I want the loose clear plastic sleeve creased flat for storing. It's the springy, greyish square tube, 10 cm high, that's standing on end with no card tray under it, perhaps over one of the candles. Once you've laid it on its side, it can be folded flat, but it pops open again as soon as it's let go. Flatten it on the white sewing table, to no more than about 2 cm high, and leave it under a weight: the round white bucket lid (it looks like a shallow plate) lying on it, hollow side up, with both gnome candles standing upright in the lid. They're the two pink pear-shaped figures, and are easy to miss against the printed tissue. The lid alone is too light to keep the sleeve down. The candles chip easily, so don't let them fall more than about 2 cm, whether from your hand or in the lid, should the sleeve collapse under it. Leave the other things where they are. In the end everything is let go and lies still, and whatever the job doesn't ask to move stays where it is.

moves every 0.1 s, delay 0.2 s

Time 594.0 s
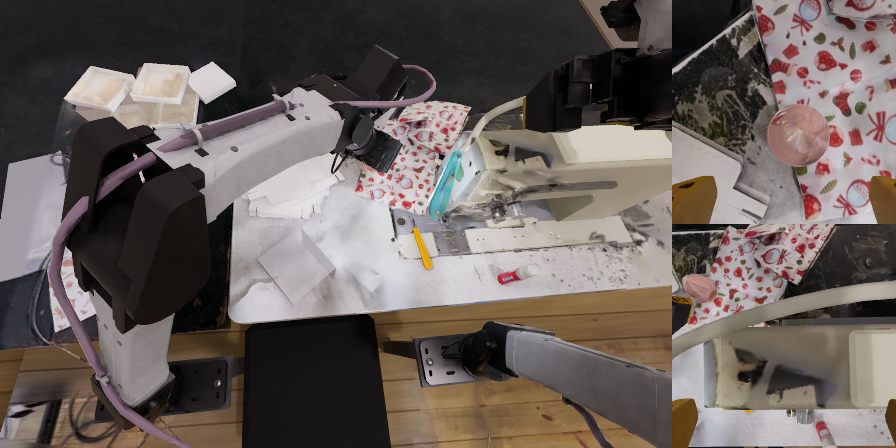C567 R574565313496589546600501507094 L521618341529584546585501447077

hold
L502507502
L504513504
L506524507
L508527509
L507522508
L506518507
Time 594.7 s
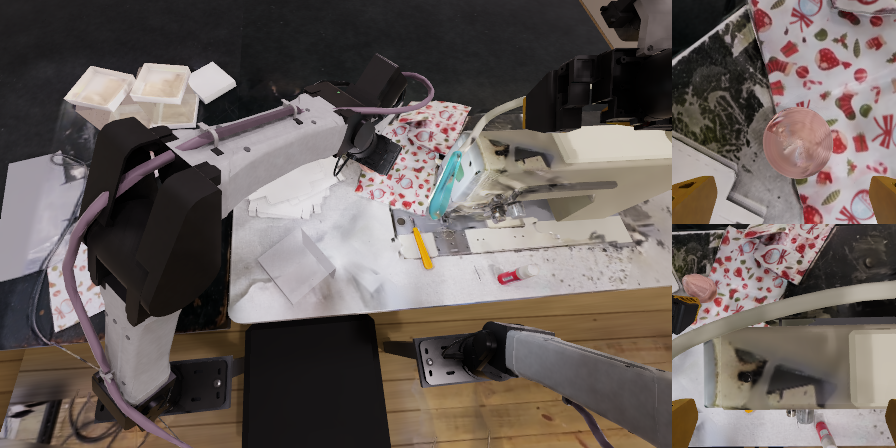C567 R574565313496589546600501507094 L522623342528584546584501447077

L507512509
L506509509
L505509507
L504508506
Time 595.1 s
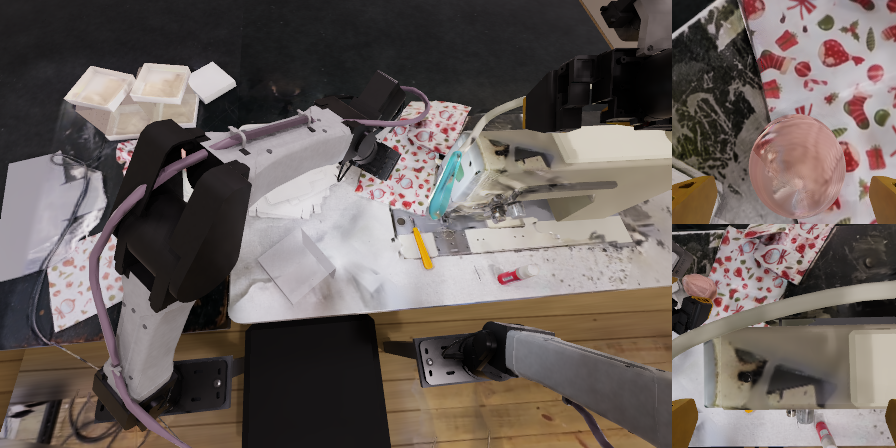C567 R574565313496589546600501507094 L524630344528585545584501446077

L503506506
L503505506
L503506506
L503506506
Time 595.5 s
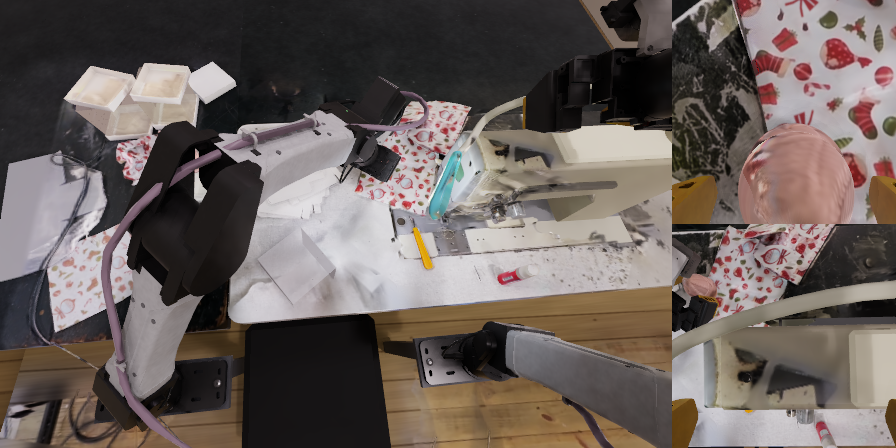C567 R574565313496589546600501507094 L525633345528585545584501446077

L502504505
L501501504
L501498504
L501498504
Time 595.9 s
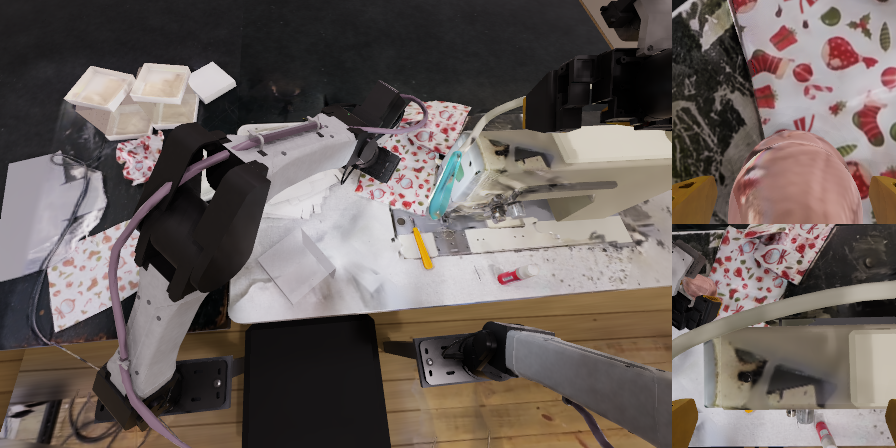C567 R574565313496589546600501507094 L526636346528585545584501446077

L501498504
L500499503
hold
hold
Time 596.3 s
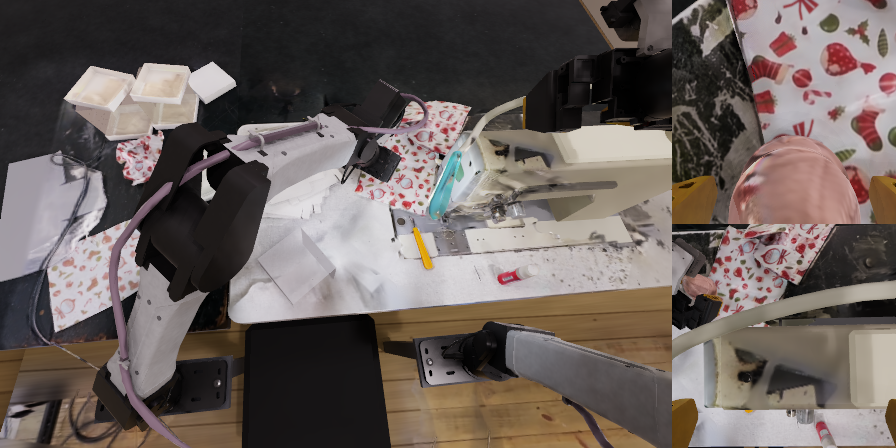C567 R574565313496589546600501507094 L526635347528584546584501446077

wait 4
L499500500500500500469
L500500500500500500469
L500500500500500500484
L499500500500500500492
